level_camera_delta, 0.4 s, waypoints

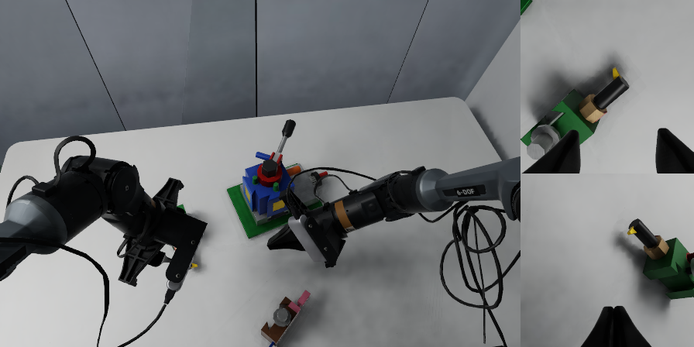R 26 614 259, -81 57 -10, -54 -68 49, 0. L -148 559 233, 13 99 9, -33 13 -93, 44. Camera 710, 0 83 55, 100 0 0

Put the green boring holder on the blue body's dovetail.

R500500500500500500500 L473508541489451472501
